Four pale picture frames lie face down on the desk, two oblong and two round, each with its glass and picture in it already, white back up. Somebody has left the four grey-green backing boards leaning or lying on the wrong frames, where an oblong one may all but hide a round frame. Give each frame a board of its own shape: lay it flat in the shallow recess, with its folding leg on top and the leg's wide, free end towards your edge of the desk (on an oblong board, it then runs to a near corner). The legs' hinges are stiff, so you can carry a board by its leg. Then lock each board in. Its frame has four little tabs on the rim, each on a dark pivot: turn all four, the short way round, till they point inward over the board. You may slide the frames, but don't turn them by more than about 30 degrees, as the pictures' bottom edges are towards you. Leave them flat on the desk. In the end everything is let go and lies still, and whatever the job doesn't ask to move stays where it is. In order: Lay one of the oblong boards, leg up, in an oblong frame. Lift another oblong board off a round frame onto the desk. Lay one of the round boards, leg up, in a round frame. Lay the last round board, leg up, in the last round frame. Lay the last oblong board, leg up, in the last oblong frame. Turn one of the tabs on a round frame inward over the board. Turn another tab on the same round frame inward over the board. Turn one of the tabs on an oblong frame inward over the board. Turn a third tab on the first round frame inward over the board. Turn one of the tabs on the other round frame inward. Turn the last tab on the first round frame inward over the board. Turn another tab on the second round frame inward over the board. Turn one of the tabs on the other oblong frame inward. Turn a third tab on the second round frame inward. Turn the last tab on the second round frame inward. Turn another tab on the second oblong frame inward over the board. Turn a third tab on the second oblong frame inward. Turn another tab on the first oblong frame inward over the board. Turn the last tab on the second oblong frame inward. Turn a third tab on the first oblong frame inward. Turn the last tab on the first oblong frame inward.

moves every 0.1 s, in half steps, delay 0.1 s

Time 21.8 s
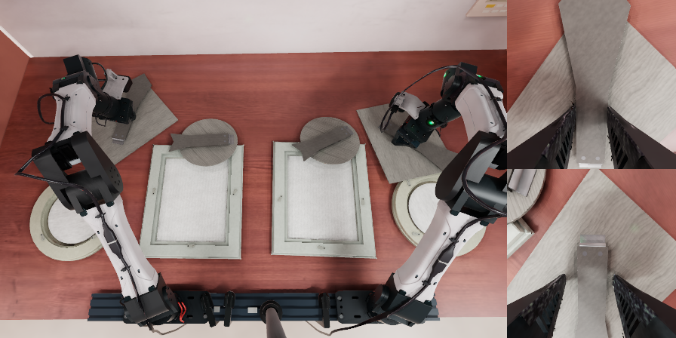C570 R602696351478597510565506576066 L402700371506595531598500480040

hold
hold
hold
hold
R500502500500500500460 L499498498500500500528
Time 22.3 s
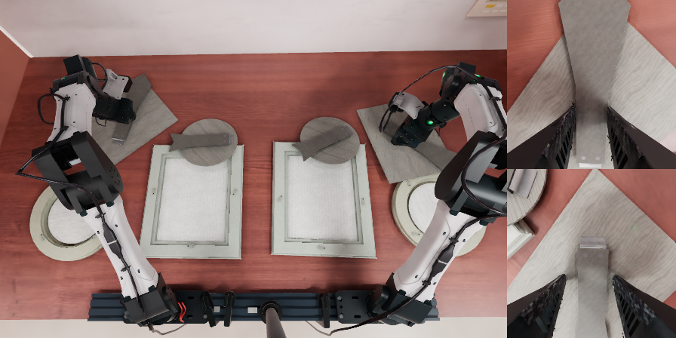C570 R602696351478597510564506576066 L402700370506595531598500480040

R500504500500500500460 L499496498500500500528
R500504500498500501460 L500492500500500500523
R499504498498500501461 L505490504
R500504500498500501461 L504484507
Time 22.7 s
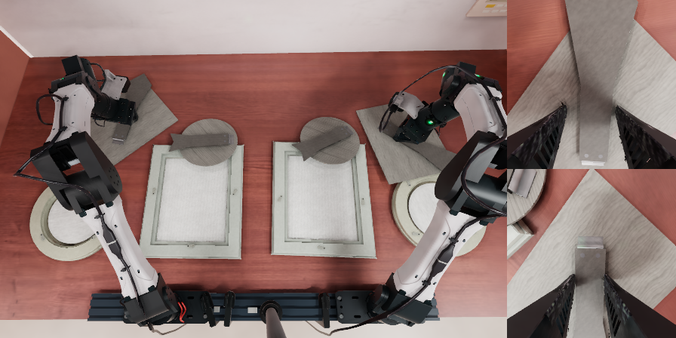C570 R602696352479597511564506576040 L401700370505595531598501482066

R500504500498500501461 L504480507504504500500
L503466512505504501500
L503452512505504501500
R499488498 L506428513508506502500
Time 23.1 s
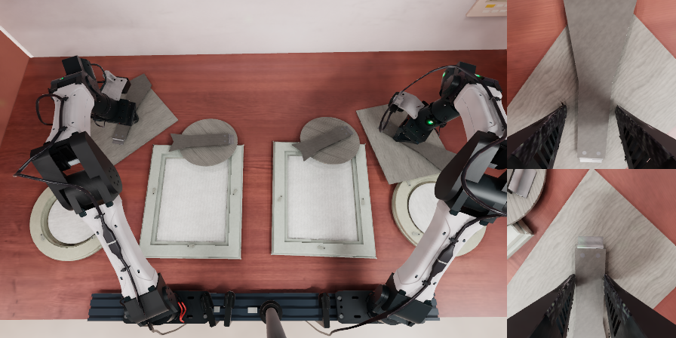C570 R602696352479597511564506576040 L401700368506596528598499482066

R498474497 L507406524514510503500
R497450499 L526398527518524503500
R496426500 L545396524521538504500
R484410500511506498490 L561412519520546502500
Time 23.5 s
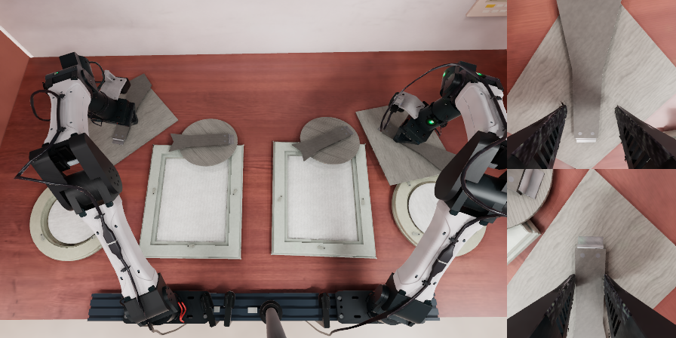C570 R601695350477597507564509576040 L403695365508597522598497479066

R471398499520510497490 L566422516521548499500
R462388491522512498490 L565440510517544497500
R448394485525512499490 L565454503514544496500
R439416476522514501490 L567458502513546494500
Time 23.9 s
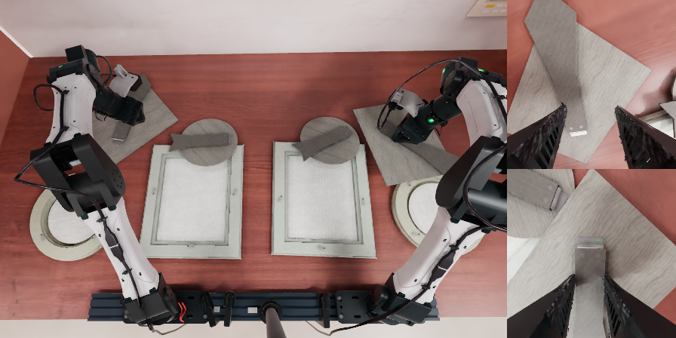C570 R596687347477597510566508575040 L412690364512597522592497460066

R435440467515512502490 L565454503514544496500
R432454464513512502490 L564450505516544495500
R431456463512512500490 L565448503515542493500
R432454462512514500490 L565450503515542493500
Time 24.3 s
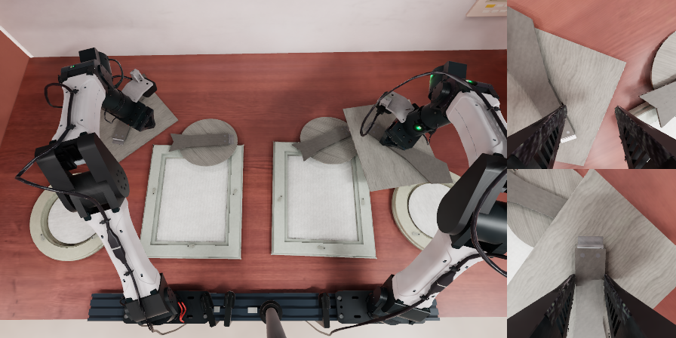C570 R585683342477596516569504572040 L420691361518597518583495444066

R433454463512514500490 L565452503515542493500
R436458464511514498490 L563454504515542493500
R435462462508514498490 L563454504515540493500
R456464473510512497490 L549454508516532495500
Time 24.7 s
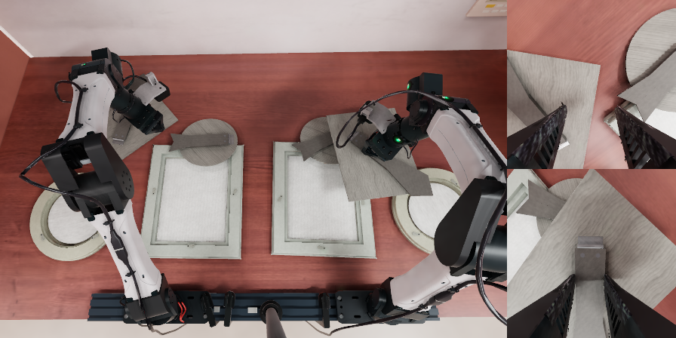C570 R571681334476595518571504571040 L428690358522597513572493431066

R458466474510514497490 L549454508516532495500
R455466471510514497490 L553454506515534493500
R439468462507514496490 L560454503514538492500
R455466476510514497490 L552456508516532492500
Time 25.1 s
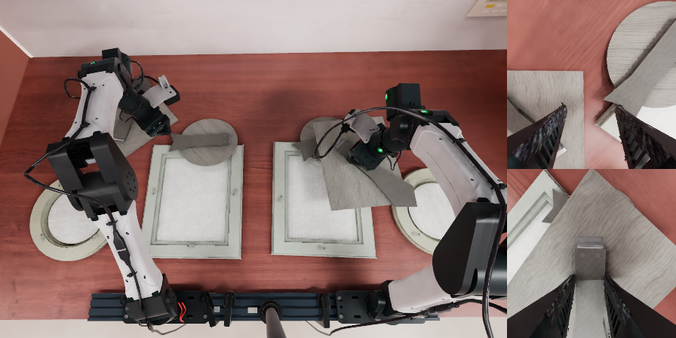C570 R561681328477596518572504569040 L434689356525597509562491422066

R458468477510516497490 L552456508516532492500
R454470474510516497490 L553454506514534492500
R440470464510514497490 L560454503514536492500
R458468477511514498490 L551454511516532492500
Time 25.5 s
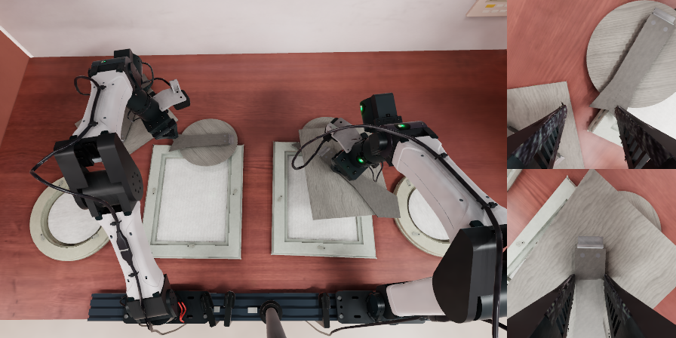C570 R550681322478596518574504567040 L440689353527596503550489414066

R460470477511516498490 L552454513518532491500
R455472476510518497490 L552454508516532492500
R444472469510516497490 L556454508515534491500
R457470479511516498490 L552454508515530491500
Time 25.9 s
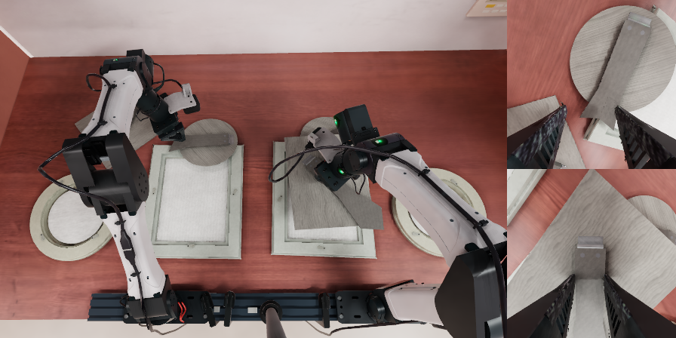C570 R539680316479596519575504566040 L446689351528596498538488408066

R470470485512516500490 L554454512517532490500
R478472490512516500490 L552454513518530491500
R479472492512514500490 L552454513517530490500
R481472495512512500490 L548454513515528491500
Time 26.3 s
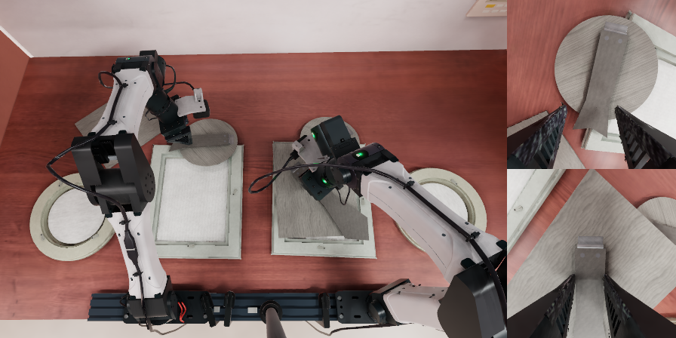C570 R532680311480596519577503563040 L452689349528596493525486404066

R488472500512512500490 L539454518517524490500
R498472504512510500490 L535454523520520490500
R505472509512508500490 L534458521518518491500
R509472511513506499490 L536460520515518491500
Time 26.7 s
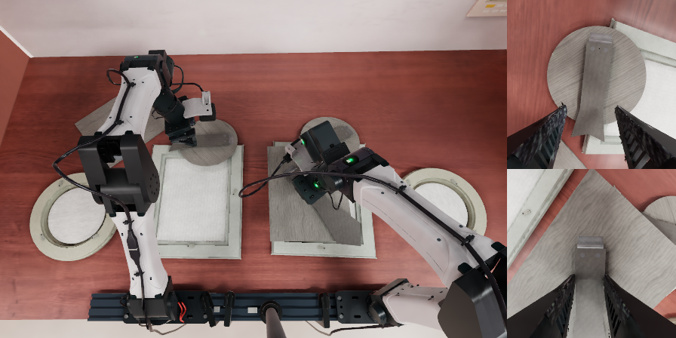C570 R528680309480596519579504561040 L456688347528596491516486402066

R509472511512506500490 L536460518515518491500
R507472512512504500490 L534460521515518491500
R506472510513504502490 L530464522515514491500
R505476509512504500490 L524464525515512491500
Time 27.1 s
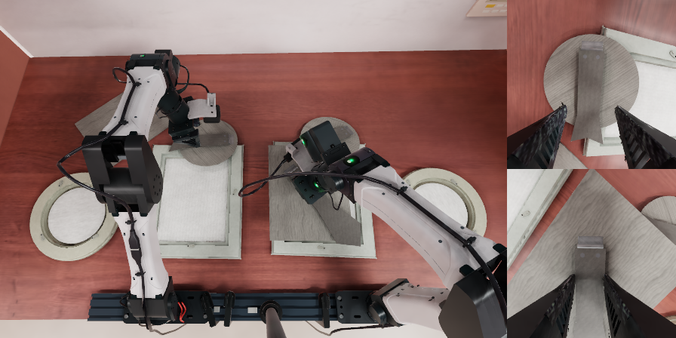C570 R529679310481596521580503560040 L459687346528595489510485402066

R504486507507502500490 L520468525515508491500
R504496502 L518470526515506491500
L517470525514506492500
L519470524514506492500
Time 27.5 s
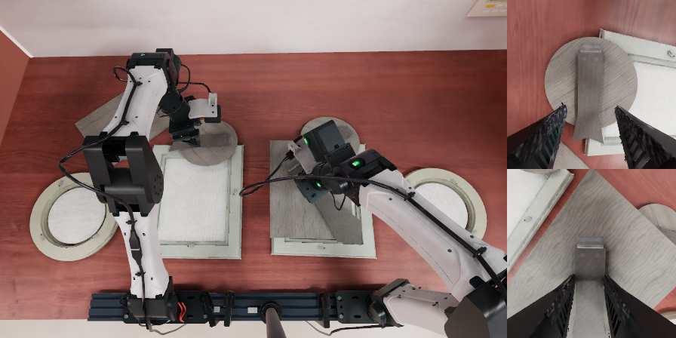C570 R529676311481595525580501559040 L459686346528595489508486401066

L517474520512506493500
L513484511508504493500
L507490508504502495500
L502492503
